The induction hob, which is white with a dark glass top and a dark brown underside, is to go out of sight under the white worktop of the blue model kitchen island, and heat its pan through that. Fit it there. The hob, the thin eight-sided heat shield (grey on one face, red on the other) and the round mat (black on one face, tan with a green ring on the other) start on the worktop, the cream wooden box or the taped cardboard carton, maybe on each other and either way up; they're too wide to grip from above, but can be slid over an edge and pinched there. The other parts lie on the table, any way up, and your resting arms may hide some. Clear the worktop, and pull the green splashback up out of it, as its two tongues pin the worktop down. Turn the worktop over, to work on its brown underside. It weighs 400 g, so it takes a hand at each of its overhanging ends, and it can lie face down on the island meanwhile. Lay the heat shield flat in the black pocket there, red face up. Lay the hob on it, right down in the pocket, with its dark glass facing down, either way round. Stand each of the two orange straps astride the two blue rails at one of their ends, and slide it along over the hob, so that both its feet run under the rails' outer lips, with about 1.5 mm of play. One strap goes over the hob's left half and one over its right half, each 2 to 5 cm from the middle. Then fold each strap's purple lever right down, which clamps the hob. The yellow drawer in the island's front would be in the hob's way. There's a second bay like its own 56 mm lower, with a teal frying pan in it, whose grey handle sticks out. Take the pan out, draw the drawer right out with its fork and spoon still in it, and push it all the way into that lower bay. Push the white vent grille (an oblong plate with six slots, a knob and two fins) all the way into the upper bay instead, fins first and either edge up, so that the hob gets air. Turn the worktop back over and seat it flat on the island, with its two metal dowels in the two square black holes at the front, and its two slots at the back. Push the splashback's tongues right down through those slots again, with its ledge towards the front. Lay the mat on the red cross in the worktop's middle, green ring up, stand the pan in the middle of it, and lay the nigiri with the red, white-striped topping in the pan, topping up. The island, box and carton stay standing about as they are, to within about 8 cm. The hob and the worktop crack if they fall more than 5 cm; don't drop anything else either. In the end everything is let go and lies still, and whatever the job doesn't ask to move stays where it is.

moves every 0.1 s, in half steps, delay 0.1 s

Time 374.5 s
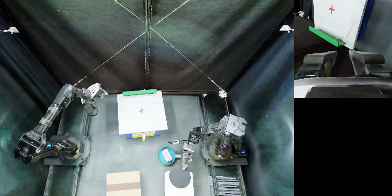C563 R558777269458521412488402482037 L443732368560578519574437524024

R497504503
R497504503
R497504503
R497504503
R497504503502502499477
R497502503500502500478
R498504501500500500473
R498502501500500500484
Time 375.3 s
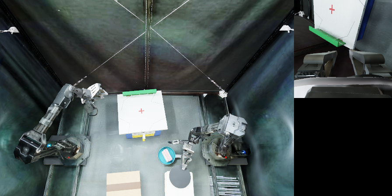C563 R558778270458521412489402482013 L443732368560578519574437524024

R500502500500500497492
R498504501500500497492
R498504501502500499492
R500504503
R500504503
R498504501
hold
R498504501
R500504503
R500504503
hold
R498466501
R498430501
R490420513513496510493
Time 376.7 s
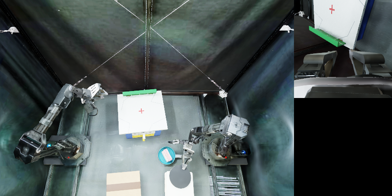C563 R558775269458522412487403482008 L443732368560578519574437524024

R482428526525492523494
R472444538533492530494
R467456544536492530494
R462464551539492527494
